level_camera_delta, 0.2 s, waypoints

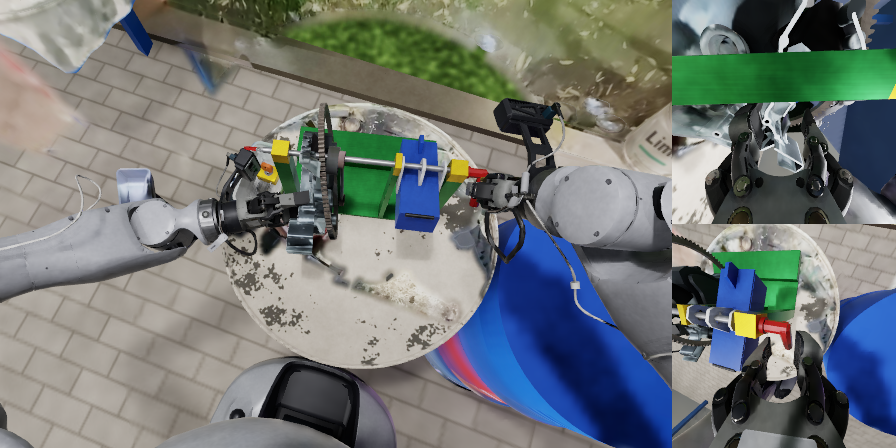R 226 564 222, -21 87 44, 97 23 -1, 31. L -54 633 224, 98 -2 19, -1 -100 -1, 49. Camera 805, 0 96 28, 100 0 0

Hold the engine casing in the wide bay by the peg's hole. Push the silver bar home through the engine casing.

R500500500500500500501 L499500500500500500501
